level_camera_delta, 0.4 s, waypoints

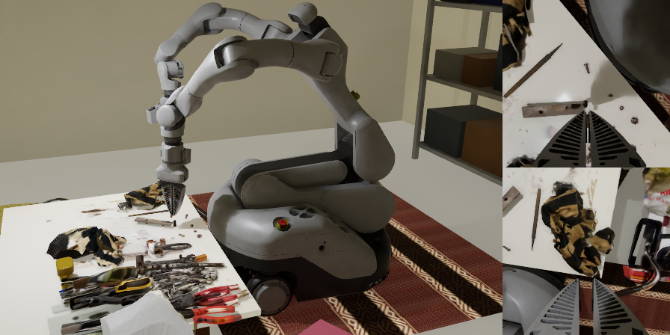R -297 701 2037, 0 100 0, -49 0 87, 21. L -259 781 1714, -3 100 -1, 93 3 -36, 4. Base. Camera 844, 0 34 94, 100 0 0

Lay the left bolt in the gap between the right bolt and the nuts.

R500500500500500500501 L525504533501489498496 B500500500
